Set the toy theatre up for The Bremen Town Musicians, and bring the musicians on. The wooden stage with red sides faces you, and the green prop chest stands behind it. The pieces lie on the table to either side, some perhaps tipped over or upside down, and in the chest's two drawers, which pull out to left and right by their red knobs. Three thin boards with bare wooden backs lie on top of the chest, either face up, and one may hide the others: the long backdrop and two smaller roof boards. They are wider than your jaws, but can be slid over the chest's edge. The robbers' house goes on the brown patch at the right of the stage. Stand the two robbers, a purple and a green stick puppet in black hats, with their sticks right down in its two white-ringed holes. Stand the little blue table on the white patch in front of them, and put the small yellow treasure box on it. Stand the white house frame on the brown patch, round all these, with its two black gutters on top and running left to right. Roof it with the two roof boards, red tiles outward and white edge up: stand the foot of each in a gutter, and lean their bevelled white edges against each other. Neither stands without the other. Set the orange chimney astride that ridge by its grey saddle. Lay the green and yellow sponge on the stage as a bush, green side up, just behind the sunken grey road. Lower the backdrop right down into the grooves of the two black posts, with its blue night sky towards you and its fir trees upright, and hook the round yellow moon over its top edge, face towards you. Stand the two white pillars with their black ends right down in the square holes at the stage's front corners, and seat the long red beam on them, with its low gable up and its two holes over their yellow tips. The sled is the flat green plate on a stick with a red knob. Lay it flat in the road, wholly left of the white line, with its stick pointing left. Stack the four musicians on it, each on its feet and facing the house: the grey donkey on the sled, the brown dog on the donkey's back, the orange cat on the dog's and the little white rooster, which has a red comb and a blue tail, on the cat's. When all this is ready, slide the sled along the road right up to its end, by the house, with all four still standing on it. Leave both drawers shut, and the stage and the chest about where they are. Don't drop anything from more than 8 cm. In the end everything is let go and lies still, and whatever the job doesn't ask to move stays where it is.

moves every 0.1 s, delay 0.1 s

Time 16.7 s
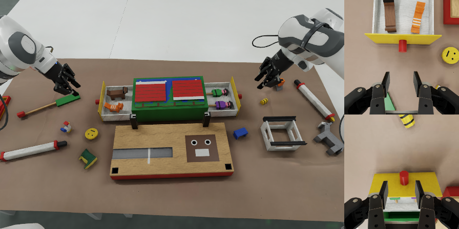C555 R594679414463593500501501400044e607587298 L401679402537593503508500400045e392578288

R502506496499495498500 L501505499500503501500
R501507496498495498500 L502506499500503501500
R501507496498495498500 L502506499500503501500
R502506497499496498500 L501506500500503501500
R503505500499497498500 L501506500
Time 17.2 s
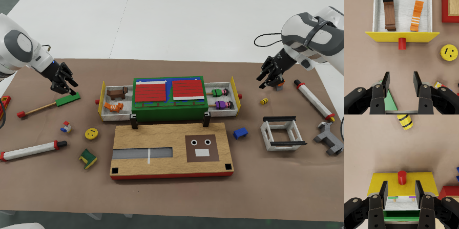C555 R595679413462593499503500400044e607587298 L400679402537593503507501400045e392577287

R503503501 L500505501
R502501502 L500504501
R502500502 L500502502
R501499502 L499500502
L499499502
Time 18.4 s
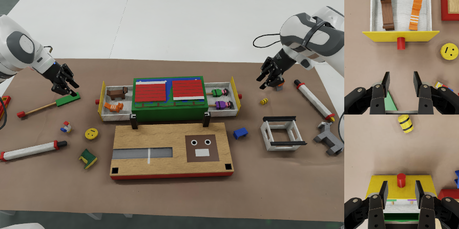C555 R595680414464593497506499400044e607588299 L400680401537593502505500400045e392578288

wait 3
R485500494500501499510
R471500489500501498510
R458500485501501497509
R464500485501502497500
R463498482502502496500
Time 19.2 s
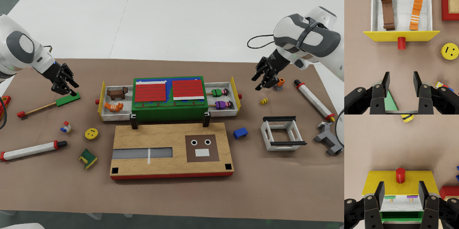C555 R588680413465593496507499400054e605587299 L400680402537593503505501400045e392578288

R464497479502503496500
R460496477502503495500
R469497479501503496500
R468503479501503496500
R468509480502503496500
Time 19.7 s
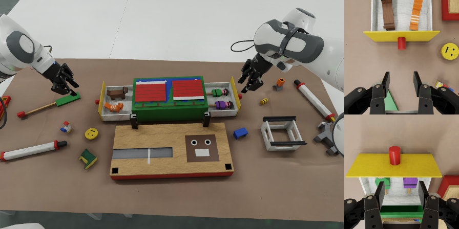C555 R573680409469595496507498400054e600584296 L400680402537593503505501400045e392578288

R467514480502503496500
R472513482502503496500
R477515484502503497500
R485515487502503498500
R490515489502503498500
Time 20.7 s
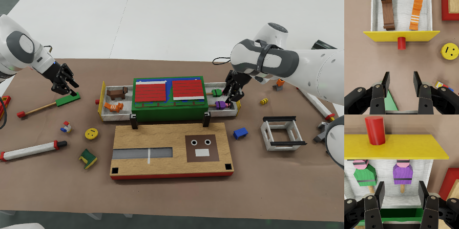C555 R559690403473596496507498400054e595584294 L400680402537593503505501400045e392578288

R494511497502503499500
R493511497502503499500
R494509497501503499500
R495506497
R497504498
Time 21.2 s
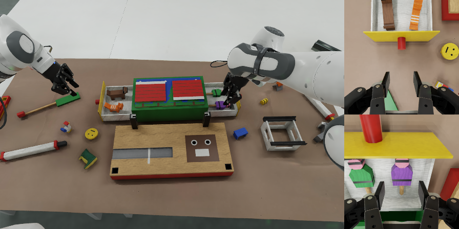C555 R557693402474596497507498400054e595584295 L400680402537593503505501400045e392578288

R498502499
R499502499502502499500
R499502499
R498502498
R499501497
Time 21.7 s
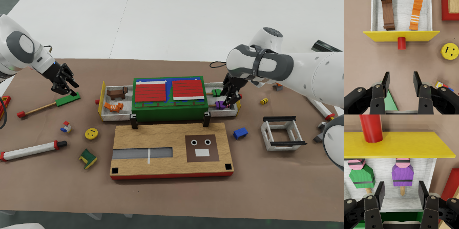C555 R557694402474597498506499400054e595584295 L400680402537593503505501400045e392578288

R500499497
R502498498
R502497498
R502496498
R502497498
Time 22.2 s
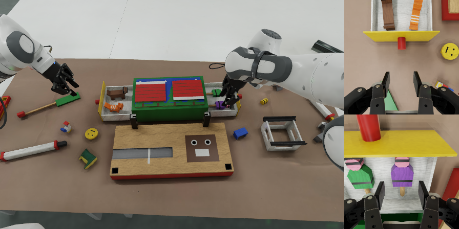C555 R556694402474597499505500400054e594584295 L400680402537593503505501400045e392578288

R502498499
R502499499
hold
hold
hold
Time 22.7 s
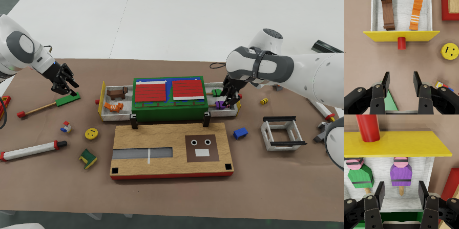C555 R557693402475597499505500400054e595583294 L400680402537593503505501400045e392578288

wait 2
R498506500500501501500
R496511500
R495514501500502501500
R495512502
R495512504
R494512505
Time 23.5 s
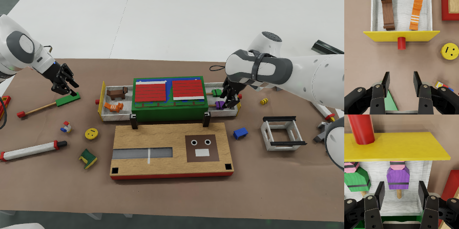C555 R557696400475597499504500400054e595583294 L400680402537593502505501400045e392578288

R494514505
R493515505
R493516506
R493513505
R494512504
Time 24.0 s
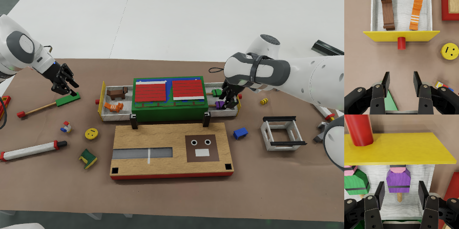C555 R556698401475597500504501400054e594584295 L400680402537593502505501400045e392578288

R494510503
R495509503
R495508503
R495508503
R495508503
R495506502
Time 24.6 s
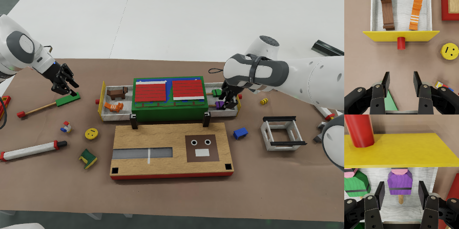C555 R556700401475597500503501400053e594585295 L400680402537593502505501400045e392578288

R495503503
R495499503
R496496503
R497494503
R499495503
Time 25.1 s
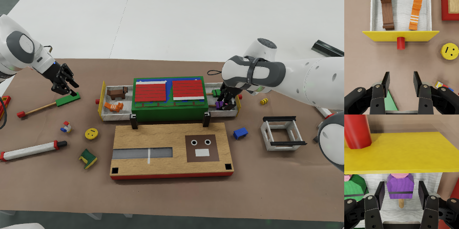C555 R555702401474597499503500400053e594586297 L400680402537593502505501400045e392578288

R501496501
R502498499
R502499498
R502500498
R502500498
R501500498
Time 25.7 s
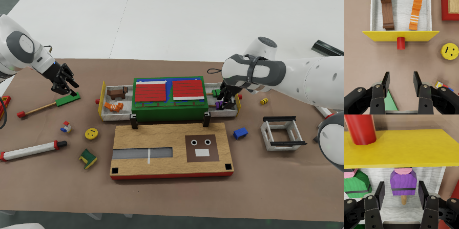C555 R554701402474596499502500400053e594586297 L400680402537593502505501400045e392578288

R501499499
hold
hold
R500499499500500500460
R500499499500500500460
R500499499500500500460
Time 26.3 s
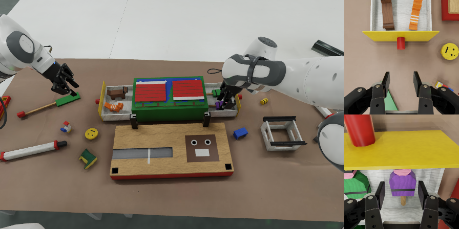C555 R555701402474596499502500400045e594586297 L400680402537593502505501400045e392578288

R500499499500500500463
R500499499500500500463
R500499499500500500463
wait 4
R500483499501499499490
R500466498502498498490
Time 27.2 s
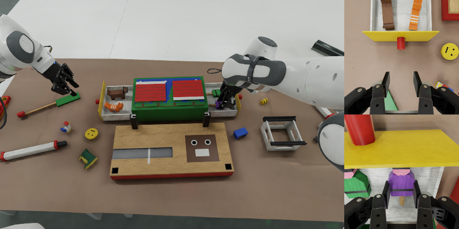C555 R554701402474596499503500400037e594585296 L400680402537593502505501400045e392578288

R498453495507493493490
R498445492512489489490
R498446489516485484490
R499450484517485483490
R501454482518485482490
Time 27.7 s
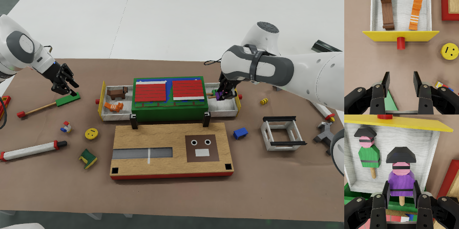C555 R552683401481598507514510401037e593580287 L400680402537593502505501400045e392578288

R502456484519485482490
R502457485519485482490
R501457486519485483490
R499459485520484483490
R497460484520484483490
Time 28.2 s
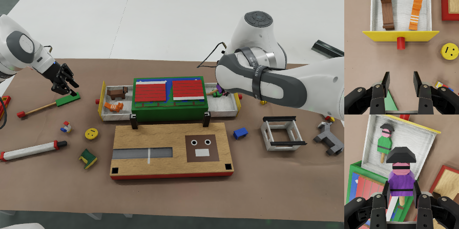C555 R550665396498597524537523410037e593573272 L400680402537593502505501400045e392578288

R494465480520484484490
R491469477520484484490
R487477471520484484490
R484484466521483484490
R481492460520483484490
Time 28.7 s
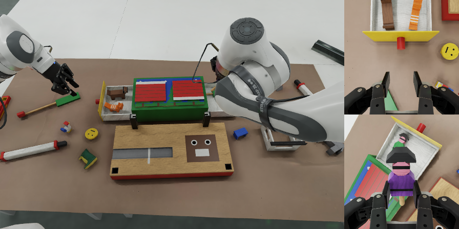C555 R546651389509589545559531426037e595569257 L400680402537593502505501400045e392578288

R479497456520483485490
R485499466515487489490
R485499466515487489490
R484498466516486488490
R487499474514489490490
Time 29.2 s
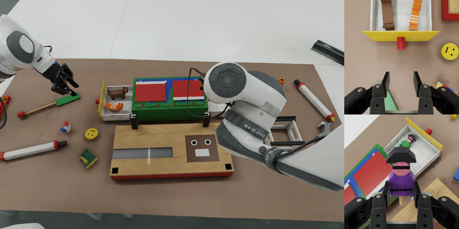C555 R539650376514577562576532444037e597568244 L400680402537593502505501400045e392578288

R484502470515487489490
R483503468516486488490
R482510467518483486490
R483517467519482485490
R486526470520482485490
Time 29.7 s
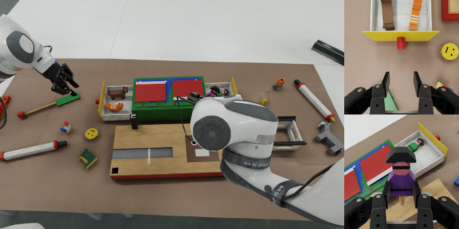C555 R531651365514563576588527462037e596569236 L400680402537593502505501400045e392578288

R489533473519482485490
R490539476518482485490
R489542478517481485490
R492531485512486489490
R491532487511487490490
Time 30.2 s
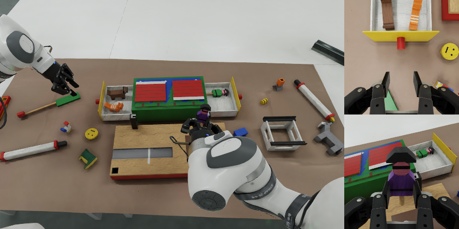C555 R527663356507542591598515486037e592570231 L400680402537593502505501400045e392578288

R489531490510488490490
R487534491510488490490
R488530493506490493490
R488529496503492496490
R489526498501494498490
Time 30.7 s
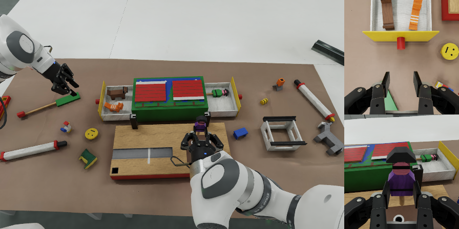C555 R526671352501529596600504497037e589570235 L400680402537593502505501400045e392578288

R490524499501494498490
R490524498501494499490
R491522498501494499490
R491521497501495500490
R491520497500495500490
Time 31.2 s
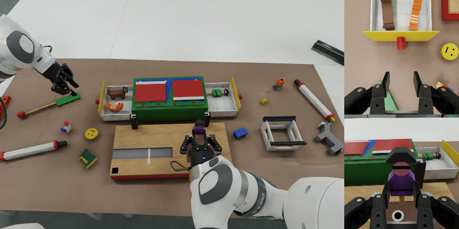C555 R525676352500527596600501500037e587570242 L400680402537593502505501400045e392578288

R490520497500495500490
R490518497500495500490
R490515498500495500490
R490512498499495501490
R490510498499495501490
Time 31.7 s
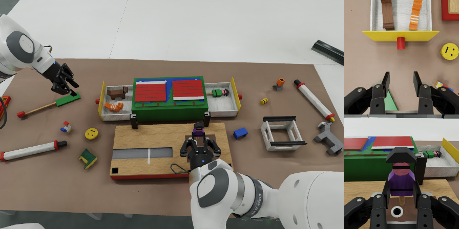C555 R525679352500526597600499500037e586570246 L400680402537593502505501400045e392578288

R490508498500495501490
R490508498500495501490
R492508498499496501490
R496506499
R498504500
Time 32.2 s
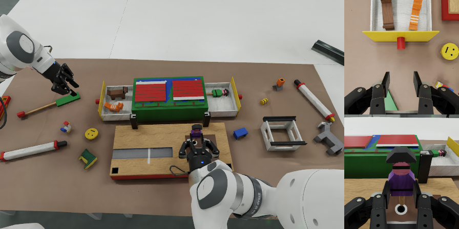C555 R523681351496526596600500504037e586570248 L400680402537593502505501400045e392578288

hold
hold
R499498500
R499498500
R499498500
R499498500
R499498500
R499498500
R499498500
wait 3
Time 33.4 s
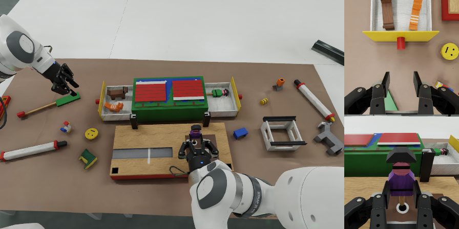C555 R523682351495527596600501505037e585570249 L400680402537593502505501400045e392578288

hold
R502500500
R502501500
R502503500
R502505500
R502507500
R502509500
R502510500
R502512500
R502513501
R502514501
R502512500
R502510500
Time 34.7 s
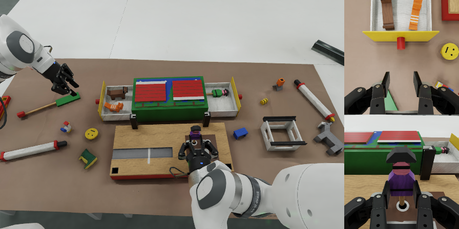C555 R523684351495527596600500505037e585570251 L400680402537593502505501400045e392578288

R501508500
R501506500
R501505500
R501506500
R501505500
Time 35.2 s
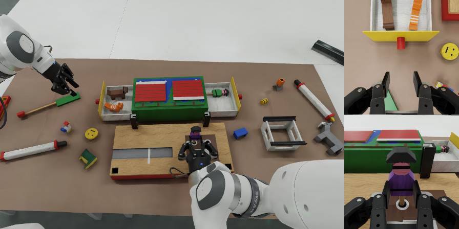C555 R523685351495527596600500505037e585570253 L400680402537593502505501400045e392578288

R501503500
hold
hold
R500498500
R500498500
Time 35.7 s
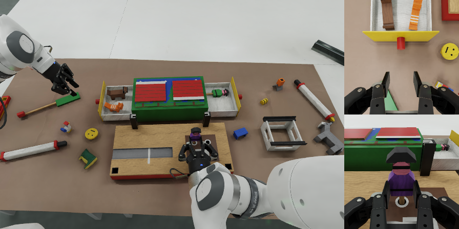C555 R523687351496527596600500504037e585570255 L400680402537593502505501400045e392578288

R500498500
R500498500
R500498500
R500498500
R500498500
R500498500
R500503500
R500507500
R500508500
R501513500
R501516500
R501518500
R501519499
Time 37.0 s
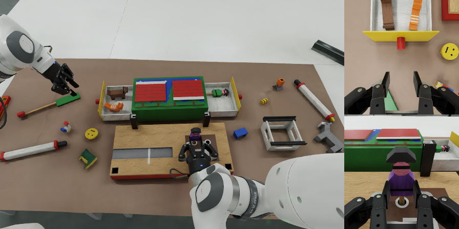C555 R523687351495525597600500505037e584571257 L400680402537593502505501400045e392578288

R500519499
R500518499
R500515499
R499512500
R499509500
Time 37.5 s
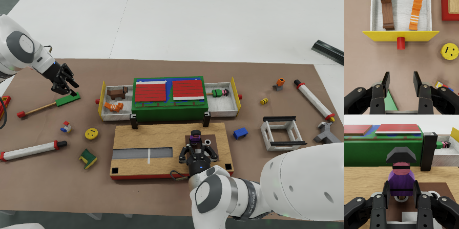C555 R523691351495526597600500505037e584572262 L400680402537593502505501400045e392578288

R499508500
R499507500
R499507500
R499507500
R499506500
R499505500
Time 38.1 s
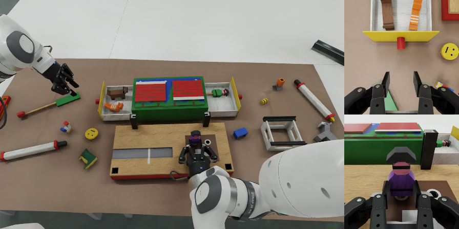C555 R523692351495526596600500505037e584572264 L400680402537593502505501400045e392578288

R500503500
hold
hold
hold
hold
R500499500499500500517
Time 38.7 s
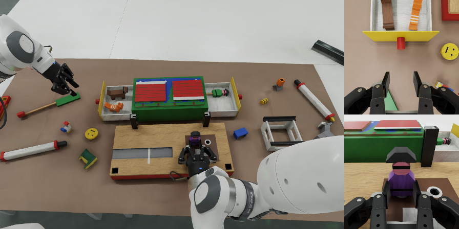C555 R523693351496527596600501504037e583573266 L400680402537593502505501400045e392578288

R500499500499500500517
R500499500499500500517
R500499500500500500512
R500497501
R499497500
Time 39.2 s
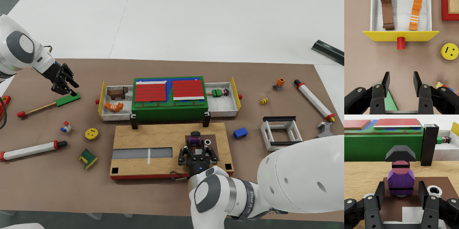C555 R523693351496527596600501504054e583573265 L400680402537593502505501400045e392578288

R499497500
R499497500
R500498500
R500498499
hold
R501497492
R502495486
R503492475
R507490466
R510486459
R512483456
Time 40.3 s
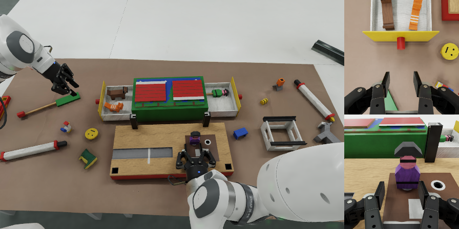C555 R521693346494529596600501505054e583572261 L400680402537593502505501400045e392578288

R513462468501504501500
R514442480499506503500
R514423494497509504500
R514411503496510506500
R512431502499508505500
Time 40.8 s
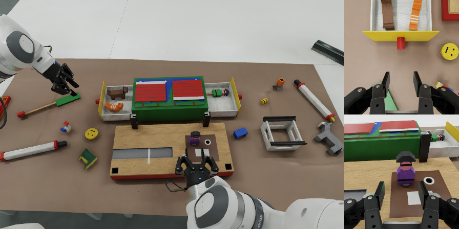C555 R522680338499534594600504499054e589570237 L400680402537593502505501400045e392578288

R514447511496510507500
R518465520490513509500
R522482533484517510500
R520488542482518511500
R514497532487513507500
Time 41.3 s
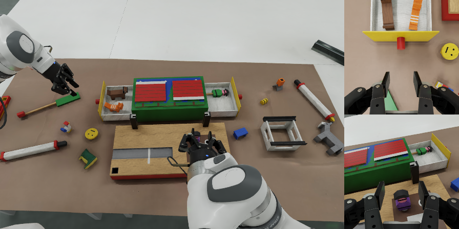C555 R526659344507541591598515485054e598573220 L400680402537593502505501400045e392578288

R512507534486513507500
R512514537484515508500
R510516531485512506500
R510515538484513507500
R511517541483514508500
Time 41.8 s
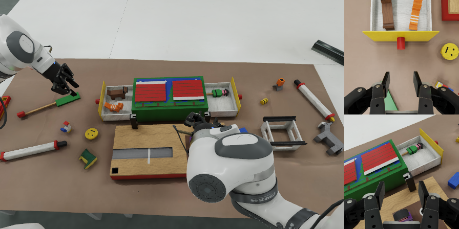C555 R531655355515553583592524468054e598571227 L400680402537593502505501400045e392578288

R509516534486512506500
R510516538485513507500
R512517541484515508500
R510516533486512506500
R511515537485513506500
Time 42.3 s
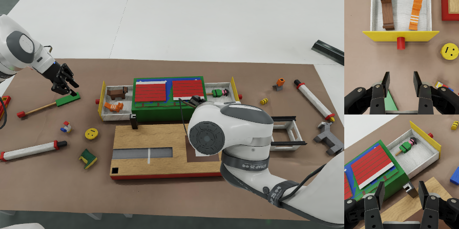C555 R535656368519566573583529452054e595569239 L400680402537593502505501400045e392578288

R512516539483515507500
R510515531485513506500
R510515537485513507500
R511516539483514508500
R509516531485512506500
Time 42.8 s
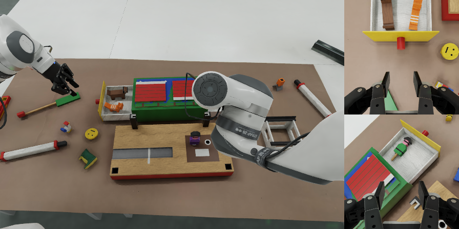C555 R540656380522577560571530436054e594569251 L400680402537593502505501400045e392578288

R510515536484513507500
R510517539483514509500
R507516531485511507500
R509516536484512508500
R509517538483513509500
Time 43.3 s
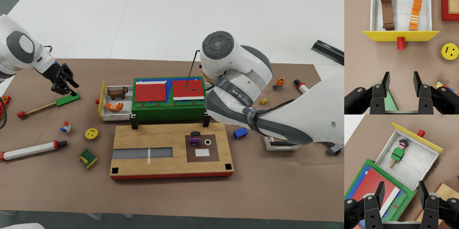C555 R544656392521586546557527423054e592571264 L400680402537593502505501400045e392578288

R506516530485511508500
R507516535484512509500
R507518538482513510500
R504517530484511509500
R504521535484511510500
